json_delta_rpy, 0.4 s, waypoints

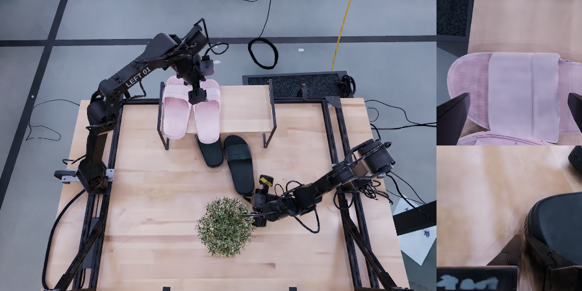R -47 -85 20, 33 72 -61, 94 -19 27, 1. L 273 61 233, 4 -41 -91, -99 -12 1, 79. Camera -293 3 1050, 40 1 -92, 0 -100 -2

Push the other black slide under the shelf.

{"right": {"position": {"x": 26.2, "y": 3.3, "z": -0.9}, "rotation": {"roll": 0.0, "pitch": -0.4, "yaw": -0.3}}, "left": {"position": {"x": 0.2, "y": 0.1, "z": -0.2}, "rotation": {"roll": 0.1, "pitch": 0.0, "yaw": -0.1}, "grip": 1.00}}
